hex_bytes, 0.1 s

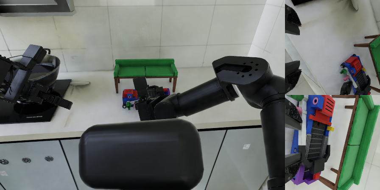R 29 506 714, 6 42 91, 97 -24 4, 50. L -296 388 526, 27 77 58, 90 0 -43, 55. Camera 562, 0 55 83, 100 0 0

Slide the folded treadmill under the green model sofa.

83D7FB88180080080063980080080080080080051D
